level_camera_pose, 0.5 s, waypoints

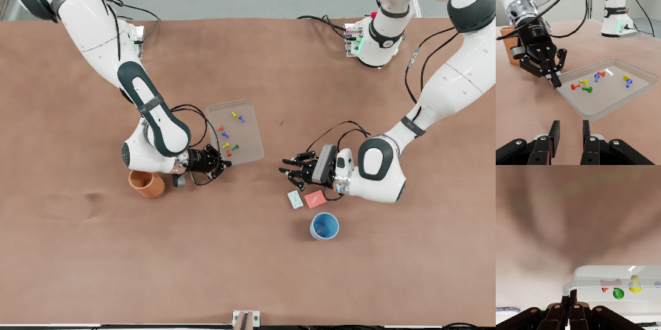R -89 1007 378, 73 67 16, -21 0 98, 4. L 104 951 348, -84 40 36, 40 1 92, 29. Camera 1037, -2 94 35, 100 2 0
R478752344573567516479500598004 L526738337416540536540501592029

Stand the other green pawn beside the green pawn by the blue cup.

R478752344573567516479500598000 L504738353451587501503500600030
